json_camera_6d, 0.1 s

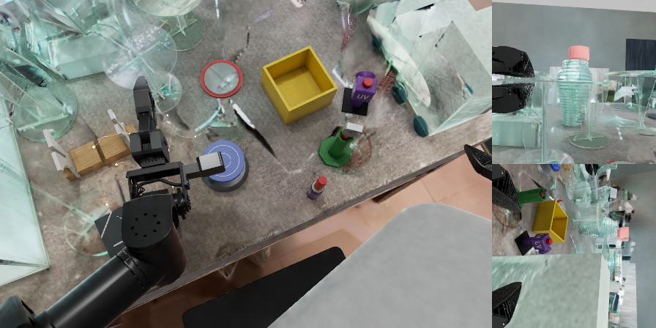R 422 -70 706, -69 -55 47, 69 -69 21, 92. L -201 -159 749, -18 -94 28, -1 28 96, 5. Camera 836, 0 -30 -95
{"right": {"position": [0.422, -0.070, 0.706], "rotation": [-0.205, -0.471, -0.858, 0.693, -0.689, 0.213], "gripper": 0.092}, "left": {"position": [-0.201, -0.159, 0.749], "rotation": [0.984, -0.169, 0.059, -0.009, 0.282, 0.959], "gripper": 0.005}}

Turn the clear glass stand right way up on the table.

{"right": {"position": [0.422, -0.070, 0.706], "rotation": [-0.205, -0.471, -0.858, 0.693, -0.689, 0.213], "gripper": 0.092}, "left": {"position": [-0.202, -0.153, 0.764], "rotation": [0.983, -0.172, 0.060, -0.008, 0.292, 0.956], "gripper": 0.000}}
